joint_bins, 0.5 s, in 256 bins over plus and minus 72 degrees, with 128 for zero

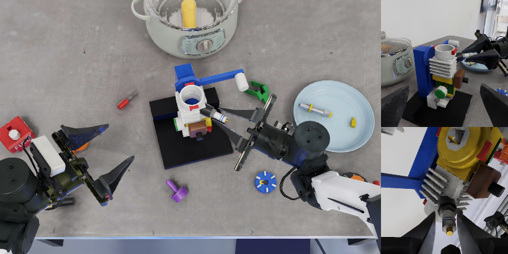R joints 21 93 30 64 -38 154, 340 -63 176, 52 85 -3, -78 46 -42, 22. L joints -10 48 22 18 42 6, 265 138 221, 60 -79 -12, -79 -61 2, 79. Camera 2 6 878, 41 -1 -91, -2 -100 0

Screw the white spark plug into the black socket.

117 112 116 122 119 112 65 123 136 137 113 123 112 95
